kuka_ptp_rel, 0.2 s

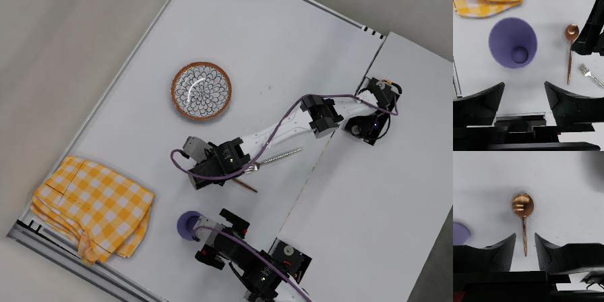R joints 56 146 137 -70 17 53, 304 116 50, 34 1 -94, 4 -100 0, 42. L joints -8 39 30 -38 -4 -7, 205 285 113, 68 -1 -74, 1 -100 2, 95. Camera 201 229 1224, 10 -14 -98, -86 -51 -1

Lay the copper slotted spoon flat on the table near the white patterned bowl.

R: PTP_REL {A1 0.02, A2 0.11, A3 0.20, A4 -0.09, A5 0.00, A6 0.00}
R: GRIP(41.8)
L: PTP_REL {A1 -0.32, A2 -0.28, A3 -0.47, A4 0.14, A5 -0.20, A6 -0.22}
L: GRIP(95.7)
